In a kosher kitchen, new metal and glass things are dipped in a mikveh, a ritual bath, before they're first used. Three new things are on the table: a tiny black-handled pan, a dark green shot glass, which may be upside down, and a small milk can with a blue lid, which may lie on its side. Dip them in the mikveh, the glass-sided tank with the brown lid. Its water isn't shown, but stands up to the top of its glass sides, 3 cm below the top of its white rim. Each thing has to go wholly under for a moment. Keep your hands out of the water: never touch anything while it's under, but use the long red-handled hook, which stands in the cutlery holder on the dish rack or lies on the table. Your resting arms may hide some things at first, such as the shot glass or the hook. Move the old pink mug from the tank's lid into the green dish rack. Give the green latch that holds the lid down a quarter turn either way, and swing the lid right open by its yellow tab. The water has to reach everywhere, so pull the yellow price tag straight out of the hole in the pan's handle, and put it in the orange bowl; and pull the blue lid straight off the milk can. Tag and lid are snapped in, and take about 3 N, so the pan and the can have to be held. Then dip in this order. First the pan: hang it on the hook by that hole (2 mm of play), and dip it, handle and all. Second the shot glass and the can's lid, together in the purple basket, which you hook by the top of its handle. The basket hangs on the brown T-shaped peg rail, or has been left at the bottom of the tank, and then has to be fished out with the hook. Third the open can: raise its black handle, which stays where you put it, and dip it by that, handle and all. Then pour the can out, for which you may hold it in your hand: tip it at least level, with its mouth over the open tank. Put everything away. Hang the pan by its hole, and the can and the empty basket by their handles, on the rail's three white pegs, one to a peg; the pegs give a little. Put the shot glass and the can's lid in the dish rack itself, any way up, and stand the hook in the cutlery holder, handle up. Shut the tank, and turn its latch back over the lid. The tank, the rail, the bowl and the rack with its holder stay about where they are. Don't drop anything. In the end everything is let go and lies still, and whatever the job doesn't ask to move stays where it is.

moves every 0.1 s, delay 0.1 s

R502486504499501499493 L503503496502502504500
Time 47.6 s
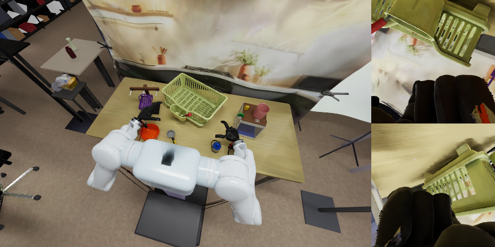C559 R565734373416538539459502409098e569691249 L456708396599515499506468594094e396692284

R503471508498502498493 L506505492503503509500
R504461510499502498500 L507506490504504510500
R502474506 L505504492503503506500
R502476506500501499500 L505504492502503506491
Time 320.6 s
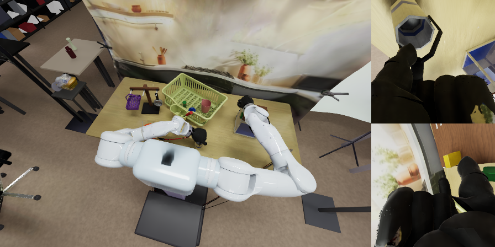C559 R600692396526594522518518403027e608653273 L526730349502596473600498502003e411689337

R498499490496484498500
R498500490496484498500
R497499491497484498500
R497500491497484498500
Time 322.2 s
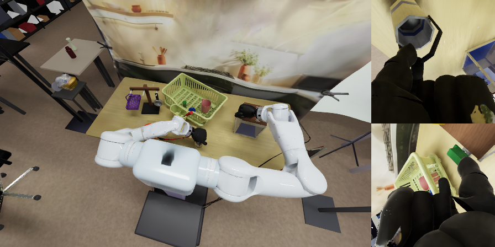C559 R592693383512597523587501451027e610645273 L526730349502596474600498502002e411689337

hold
hold
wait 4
R503509509500499499500 L497488502500499500500
R507517517499498499500 L494475504500497500500
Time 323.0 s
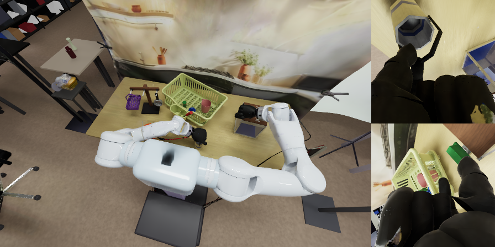C559 R593695384513596524588500453027e609647275 L525728349502596473600499502002e410689337

R505517514 L485476512501492499500
R505512510 L476484517500488499500
R504510506 L474492515499489501500
R502509504 L475492514500489500500
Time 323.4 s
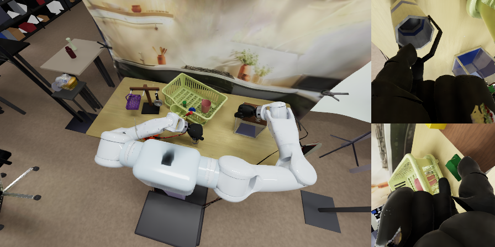C559 R594701389512597523589500453027e608650281 L517721355505596474599499516002e402686335

R502508502 L472491516500487500500
R501508502 L471492516500487500500
R500505501500500500471 L472491516500487500500
R500502500500500500471 L471492516500487500500
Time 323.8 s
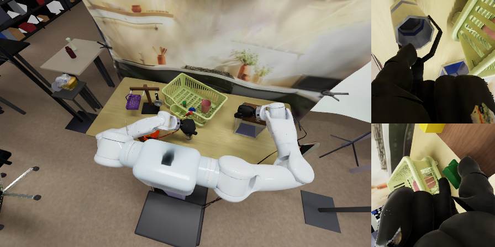C559 R595703389513597523588499453012e608651282 L505717361510596475594499534002e393682331

R500500500500500500493 L472492516500488500500
R499500500500500500493 L472492516500488500500e481491486
R499500500500500500493 L471492517500487500500e481490485
L472492516499487500500
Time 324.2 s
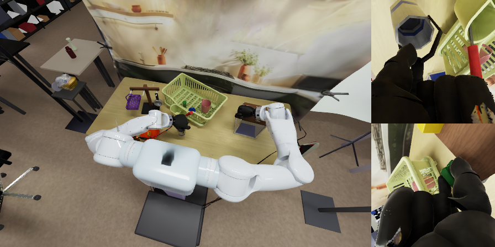C559 R595703389513597523588499453012e608652282 L494714368515596477586499551002e384677327

L471492516500487501500
L470492517500487501500
L471492516500487500500
L471492517500487500500
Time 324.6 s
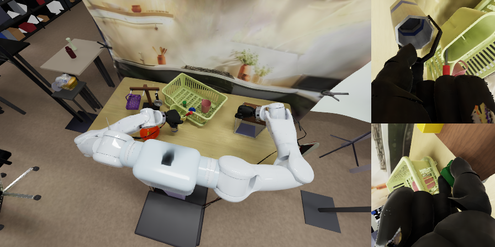C559 R595703389513597523588499453012e608652282 L483711374518596479576500565002e377671323

L471492517500487501500
L472492517500488501500
L472492516500488500500
L470492518500487500500
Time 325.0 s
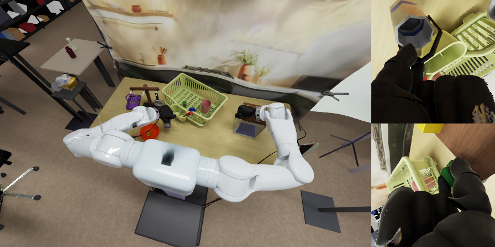C559 R595703389513597523588499453012e608652282 L472707381521596483563500578002e371663321

L471492517500487501500
L471492517501487501500
L470492517500487501500
L471492516500488501500e493482494
